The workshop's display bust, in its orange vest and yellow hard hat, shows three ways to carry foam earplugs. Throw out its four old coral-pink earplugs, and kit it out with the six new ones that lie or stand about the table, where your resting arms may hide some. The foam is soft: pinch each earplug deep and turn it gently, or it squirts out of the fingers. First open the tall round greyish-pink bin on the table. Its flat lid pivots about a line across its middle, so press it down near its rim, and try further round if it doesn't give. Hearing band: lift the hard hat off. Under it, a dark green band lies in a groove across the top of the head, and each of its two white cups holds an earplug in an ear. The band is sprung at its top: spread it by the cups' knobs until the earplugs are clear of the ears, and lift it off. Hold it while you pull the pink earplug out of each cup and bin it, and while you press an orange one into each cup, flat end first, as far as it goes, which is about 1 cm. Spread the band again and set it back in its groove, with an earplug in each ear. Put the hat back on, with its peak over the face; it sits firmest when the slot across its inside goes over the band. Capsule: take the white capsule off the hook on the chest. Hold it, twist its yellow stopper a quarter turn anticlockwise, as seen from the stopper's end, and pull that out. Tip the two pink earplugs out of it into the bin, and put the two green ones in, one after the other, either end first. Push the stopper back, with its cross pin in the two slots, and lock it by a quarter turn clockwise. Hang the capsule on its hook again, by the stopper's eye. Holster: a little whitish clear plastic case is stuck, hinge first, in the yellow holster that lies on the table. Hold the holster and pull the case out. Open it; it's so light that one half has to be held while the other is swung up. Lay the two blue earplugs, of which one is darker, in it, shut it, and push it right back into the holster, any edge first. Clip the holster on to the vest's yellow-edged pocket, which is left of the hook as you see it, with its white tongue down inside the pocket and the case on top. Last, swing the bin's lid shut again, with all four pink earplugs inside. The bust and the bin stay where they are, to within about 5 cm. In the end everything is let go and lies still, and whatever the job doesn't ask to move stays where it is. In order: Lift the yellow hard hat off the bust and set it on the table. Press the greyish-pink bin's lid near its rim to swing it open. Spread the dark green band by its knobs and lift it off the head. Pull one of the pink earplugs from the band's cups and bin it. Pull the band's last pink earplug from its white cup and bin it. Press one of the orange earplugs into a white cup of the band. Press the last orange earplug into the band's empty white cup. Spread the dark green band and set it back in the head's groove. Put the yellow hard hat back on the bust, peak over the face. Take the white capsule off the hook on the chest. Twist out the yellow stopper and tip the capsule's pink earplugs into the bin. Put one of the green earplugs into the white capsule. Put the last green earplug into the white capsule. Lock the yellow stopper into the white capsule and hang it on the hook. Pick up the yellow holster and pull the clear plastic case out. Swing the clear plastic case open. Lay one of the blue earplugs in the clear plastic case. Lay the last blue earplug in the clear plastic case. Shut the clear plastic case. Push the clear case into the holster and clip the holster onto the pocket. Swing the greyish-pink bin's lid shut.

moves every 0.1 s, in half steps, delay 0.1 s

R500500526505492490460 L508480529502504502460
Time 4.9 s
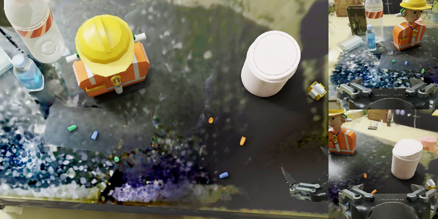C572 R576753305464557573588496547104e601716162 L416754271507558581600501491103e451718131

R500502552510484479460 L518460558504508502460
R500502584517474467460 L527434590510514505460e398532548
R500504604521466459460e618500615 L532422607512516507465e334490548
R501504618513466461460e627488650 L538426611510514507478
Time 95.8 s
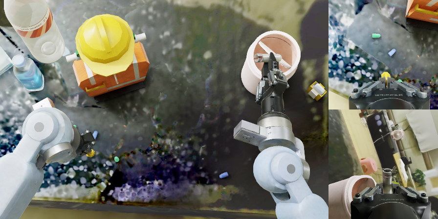C572 R568744367514526596534408520020e597745216 L448787312507600505589491545005e395715231

R604526554502534504490 L472534498489502513496e493462538
R586530559502526502490e421524540 L484532503495502508496
R552538554499512490490e445514536 L492534501
R528542548496500480490 L500536500e497486512
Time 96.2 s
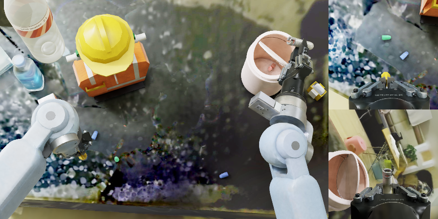C572 R584748377530525592537408512020e584750221 L444793312501600500589499545005e394709238

R512530529491492463490 L500524496e489472513
R507514511490488449490e528492506 L492506499
R500508504490488447490e516496499 L494498504500500502518
R500514502490490449490 L498500502500500500518e491470511
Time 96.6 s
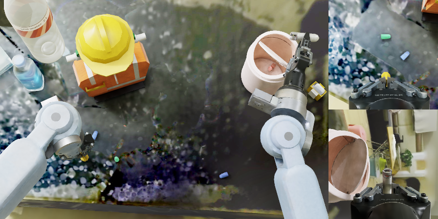C572 R587751382532520593507402518020e587749225 L444796312501600500590499544006e393706240

R496506504490488447490 L498500502500500500515e489464515
R494504502488490447490e516494503 L490498503502500502505
R490500503488492447490e498500500
R492500501490494449490 Le495478510
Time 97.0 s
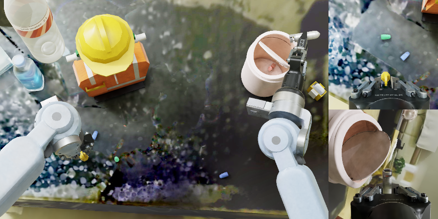C572 R587751382532514594467409525020e593747226 L444796312501600500590499544022e392701241

R492494503490492447490 Le495472514
R490496505490492447490e515492509 L496496502
R488496505490494447490e505496508
R488502503488498449490
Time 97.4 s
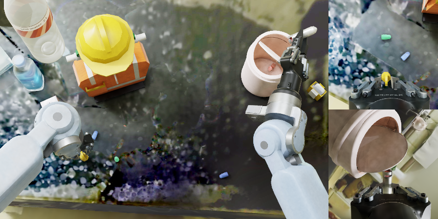C572 R586749383532507594433431528020e597746228 L444796312501600500590499544022e391698243

R486496505490498447490
R484494505490496447490 Le497480510
R488500503491496455490 Le497476512
R490498501493498465490 L496498502
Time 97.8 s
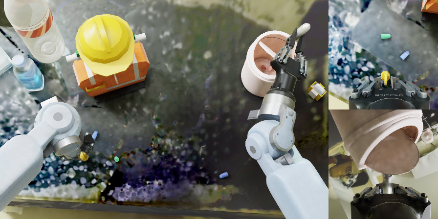C572 R583747384532500595411467530020e601743232 L444796312501600500590499544022e391697243

R494502502495500482490
hold
hold
hold
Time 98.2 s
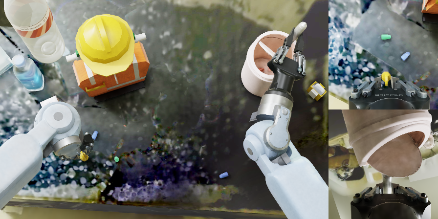C572 R582747384532500595408475531020e603742232 L444796312501600500590499544022e390695244

hold
R497480490502496506490 L500484500
R490460477501490514490 L500466500
R482462477504478532490 L498456504
R477474482504468548490 L500454506
R483482481504468550490 L504474504506514498500
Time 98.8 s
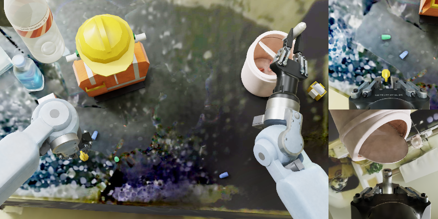C572 R578743380516505599413453516020e609739226 L444789312501600500590499544022e389692243

R485480481506468551490 L510492503512528495500
R485484483506466551490 L514506495517542491500e478482470
R487486483504468548490 L519510491519552489500e475480464
R489490483504468548490 L519506489521556490500
